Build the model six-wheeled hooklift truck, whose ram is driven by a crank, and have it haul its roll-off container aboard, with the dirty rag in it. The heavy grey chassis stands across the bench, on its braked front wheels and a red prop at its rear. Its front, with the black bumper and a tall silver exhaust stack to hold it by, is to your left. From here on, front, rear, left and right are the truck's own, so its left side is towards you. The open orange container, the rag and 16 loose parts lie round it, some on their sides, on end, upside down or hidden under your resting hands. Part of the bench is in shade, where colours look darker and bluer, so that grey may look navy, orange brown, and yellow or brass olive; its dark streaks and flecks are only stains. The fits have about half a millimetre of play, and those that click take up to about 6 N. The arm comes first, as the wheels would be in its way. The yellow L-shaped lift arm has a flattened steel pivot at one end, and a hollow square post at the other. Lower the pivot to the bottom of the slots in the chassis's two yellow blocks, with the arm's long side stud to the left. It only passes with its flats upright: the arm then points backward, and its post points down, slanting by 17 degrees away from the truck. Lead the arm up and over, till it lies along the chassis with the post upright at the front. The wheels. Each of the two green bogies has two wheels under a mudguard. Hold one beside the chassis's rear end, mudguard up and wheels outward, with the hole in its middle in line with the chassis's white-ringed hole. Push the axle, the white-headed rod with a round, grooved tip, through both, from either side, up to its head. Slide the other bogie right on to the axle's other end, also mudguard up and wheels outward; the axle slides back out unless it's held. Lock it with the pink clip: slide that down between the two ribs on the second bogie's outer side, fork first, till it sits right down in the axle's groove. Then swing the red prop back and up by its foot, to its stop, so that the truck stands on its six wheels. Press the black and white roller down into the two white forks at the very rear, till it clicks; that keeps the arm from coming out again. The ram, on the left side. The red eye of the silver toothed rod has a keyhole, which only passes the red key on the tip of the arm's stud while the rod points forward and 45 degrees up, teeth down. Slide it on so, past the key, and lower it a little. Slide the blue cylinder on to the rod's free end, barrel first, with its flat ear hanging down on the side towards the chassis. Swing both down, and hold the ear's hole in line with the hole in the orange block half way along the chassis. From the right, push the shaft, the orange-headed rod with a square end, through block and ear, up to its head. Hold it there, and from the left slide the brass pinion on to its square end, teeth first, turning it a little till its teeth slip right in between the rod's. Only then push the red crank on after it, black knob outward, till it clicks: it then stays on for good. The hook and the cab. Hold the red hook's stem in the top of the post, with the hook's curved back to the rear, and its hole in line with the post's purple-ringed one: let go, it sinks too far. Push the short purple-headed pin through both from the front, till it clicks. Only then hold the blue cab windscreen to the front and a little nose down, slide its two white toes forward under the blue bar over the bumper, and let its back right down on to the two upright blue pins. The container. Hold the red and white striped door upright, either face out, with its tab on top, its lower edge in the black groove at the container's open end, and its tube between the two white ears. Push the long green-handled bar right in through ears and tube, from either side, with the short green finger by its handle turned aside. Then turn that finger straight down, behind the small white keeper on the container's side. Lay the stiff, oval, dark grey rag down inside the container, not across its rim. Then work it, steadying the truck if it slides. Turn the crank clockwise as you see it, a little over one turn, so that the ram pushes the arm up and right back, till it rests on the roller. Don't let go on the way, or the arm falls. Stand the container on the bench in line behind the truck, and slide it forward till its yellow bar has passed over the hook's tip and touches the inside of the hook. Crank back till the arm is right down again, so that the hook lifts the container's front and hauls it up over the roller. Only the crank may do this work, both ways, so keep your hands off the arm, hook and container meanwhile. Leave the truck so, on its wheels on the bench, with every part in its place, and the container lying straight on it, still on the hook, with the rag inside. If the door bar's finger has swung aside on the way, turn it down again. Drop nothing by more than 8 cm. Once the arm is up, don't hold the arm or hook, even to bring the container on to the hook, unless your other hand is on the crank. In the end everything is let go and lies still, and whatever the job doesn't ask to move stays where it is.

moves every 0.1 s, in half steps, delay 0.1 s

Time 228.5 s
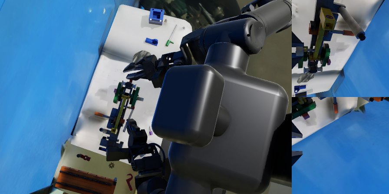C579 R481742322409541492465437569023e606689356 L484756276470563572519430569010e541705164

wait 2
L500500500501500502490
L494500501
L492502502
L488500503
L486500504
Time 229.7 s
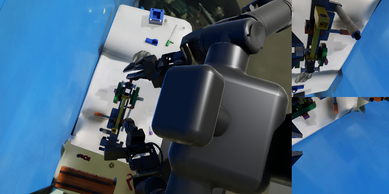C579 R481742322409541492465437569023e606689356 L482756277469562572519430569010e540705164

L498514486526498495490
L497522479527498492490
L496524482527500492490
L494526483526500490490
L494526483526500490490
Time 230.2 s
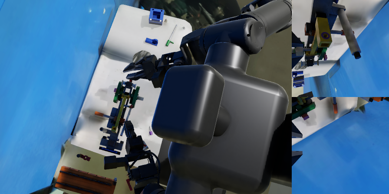C579 R481742322409541492465437569023e606689356 L481760274472542586513413547010e541703162

L495526485527500492490
L494528487525500493490
L497518493514500496490
L496514495514500496490
L497514497517500494490
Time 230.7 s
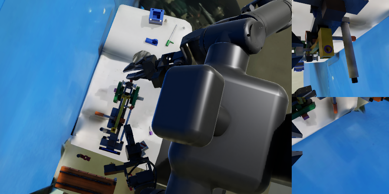C579 R481742322409541492465437569023e606689356 L481764272475525593509404528010e539705163

L496518495515500495490
L497508497510500498490
L497508499509500496490
L497510499514500496490
L497514497515500495490
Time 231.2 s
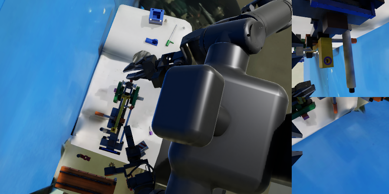C579 R481742322409541492465437569023e606689356 L481768271476515596505401516010e537707165

L497512499514500496490
L497508499505500497490e501508513
hold
hold
hold
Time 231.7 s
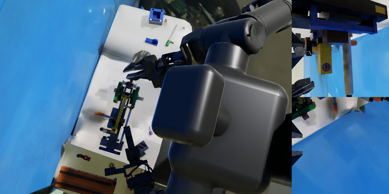C579 R481742322409541492465437569023e606689356 L480769271476510597503401511010e536710168

hold
hold
L500500500500500500514
L500500500500500500514
L500500500500500500511
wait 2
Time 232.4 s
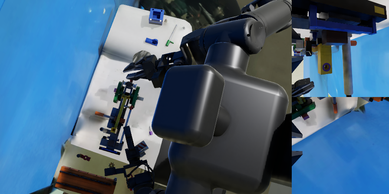C579 R481742322409541492465437569023e606689356 L480769271476510597503401511022e536709168

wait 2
L505498497
L511498495
L524498485
L536498477
R513508514494506496500 L533500463500488500500
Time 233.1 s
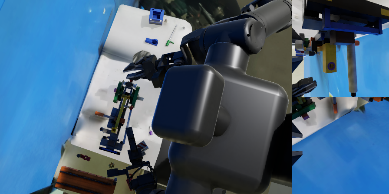C579 R481742322409541492465437569023e608687355 L485769268476510597503401511022e541706166

R527516529488512492500 L525502453501474497500
R545526550483522486500 L530492446491468509500
R557534562477528484500 L535478442478466523500
R566538571473532484500 L535464451468472537500
R575544582470536483500 L532458463463478544500
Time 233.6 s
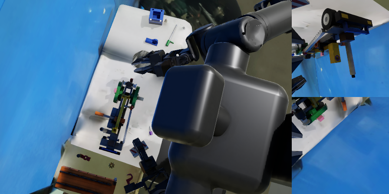C579 R492749334414550500475456586023e614681350 L492765255450516585516405527022e558695165

R576544584471538485500 L523454478461488549500e573448524
R577546586470540487500 L522454485459496550500e554456521
R574546585472542491500 L512452492456502549500
R572548586472542491500 L509452500455506545500
R563548579473540495500 L502448508454508543500
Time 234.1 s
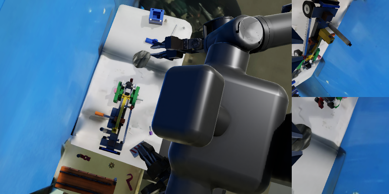C579 R511761354422561513506486599023e622676338 L496754252440522576554441560022e571683168

R553546577479538498500 L497446512451510542500
R533542562485530500500 L482442519450510534500e502460475
R517536552487526501500 L472440526446510527500e496464473
R500526533492518502500 L463446530462516509500
R490520520494512501500 L455458527478516490500
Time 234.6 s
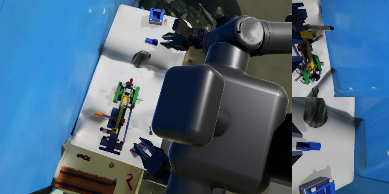C579 R520771369428565524532500595023e622680331 L492742258441542569571487569022e572678165

R489508509496506502500 L447474514497522475500
R495502503 L442484507515526465500
L438502489524528471500
L439512477531526477500
L452528463527520483500
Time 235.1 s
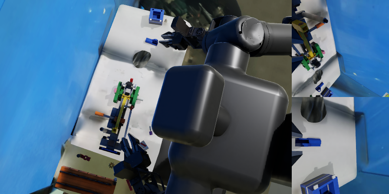C579 R519772370428565525534502594023e621683330 L481741259474543587578456545022e562689162

L461526463525518493500
L477524473520512495500
L481518482512508497500
L492508493506504499500
L495500498
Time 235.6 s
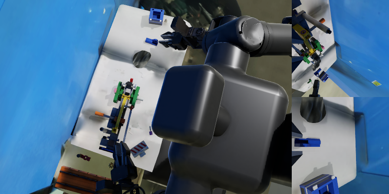C579 R518772370428565525534502594023e621683330 L475746253485529594579446530022e552696161

hold
hold
R491508504
R482514508
R477516508
R483512506
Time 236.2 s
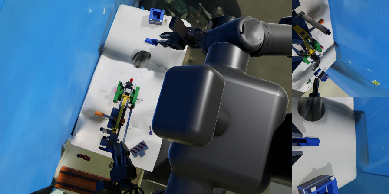C579 R516774371428565525534502594023e619686331 L475746253485529594579447529022e552696161

R483514506
R483516506
R485512505
R488510503
R490510502
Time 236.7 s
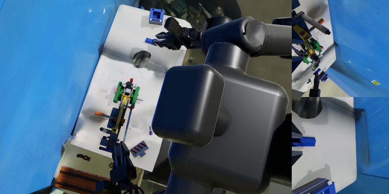C579 R512778372428564525534502594023e617690333 L475746253485529594579447529022e552696161

R492508502
R495506503
R496502502498500501477
R498500501498500501477
R500500500499500498488
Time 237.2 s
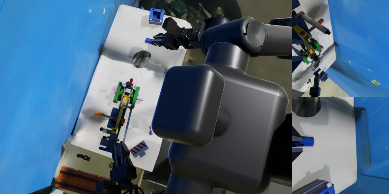C579 R511779372428564525535503594007e615691333 L475746253485529594579447529022e552696161

R500500500499500498494
R500500500500500500494
R500500500500500500494
R500490500
R500482500
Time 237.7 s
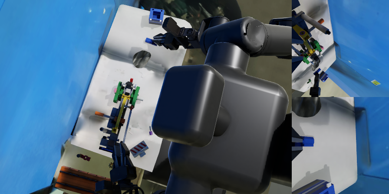C579 R511778372428565525535503594007e616691333 L475746253485529594579447529022e552696161

R500456500
R502438499
R500456500
R502486499
hold
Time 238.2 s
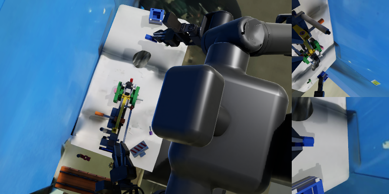C579 R511769373428565525535503594007e619686333 L475746253485529594579447529022e552696161

hold
hold
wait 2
R492482488492500506494 L495494518505494497512
R486466475485502511494 L493488536511488495512
R475458450476502515494 L490480560520480491508
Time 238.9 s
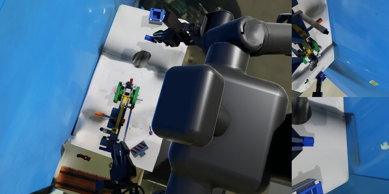C579 R509766370425563522535509593007e619686332 L474745256481526595577444531032e554698165

R464456426469500519494 L488474574525476488500
R454456409465500525494 L485470586527472481500
R448458396462502527494 L482470594526470475500
R444462392460502527494 L483472592522476470500e501534555
R439462392459500530494 L482476585518482467500e483532541
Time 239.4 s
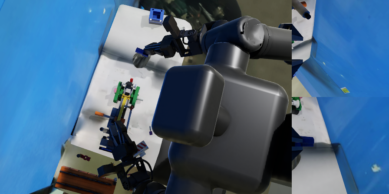C579 R498755346413550504530546584007e619688324 L470738277460512591555424534034e559706180

R441464391458500528494 L486486570512490473500
R441466391458502528494e480530481 L486492559507494477500
R441468391458502528494e476532487 L485496540503496483500e468522508
R443474385459498526494 L488496526504498489500e463516486
R445474395461500525494 L497502512
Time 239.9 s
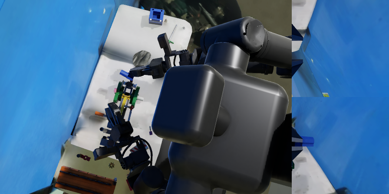C579 R483746318404525490514579559007e614696317 L466736290458514589537413531034e554712186

R450474406463502524494 L500502504
R458480423470502521494e469532495 Le477500473
R464484435476500515494e472530511 Le471500465
R477490451485498511494 L503502503
R483488468489500509494
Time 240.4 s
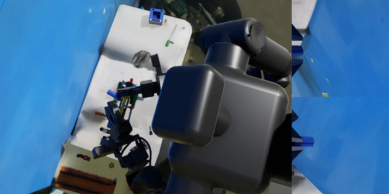C579 R473741300401506487501593538007e608703312 L466737291458514590537413531034e549713182

R491496484495500503494e490510518
R496498495e496508524 Le491500489
R498500496 Le491500489
hold
hold
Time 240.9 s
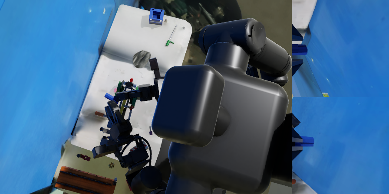C579 R472740298401505487500594535007e606704313 L466736291458514590537413531034e547714181

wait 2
L490504518
L483508534501502497500
L483504539
L485502534e466518511
L491502524e467512500
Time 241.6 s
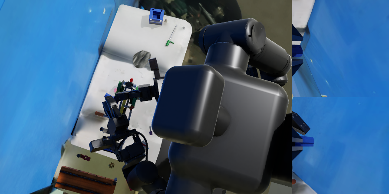C579 R472741298401505487500594535007e606704313 L463738297458514590536412531034e543716185

L495500518
L497500512
L497500508
L500500504500500500466e486500493
L499500503500500500466e487500491
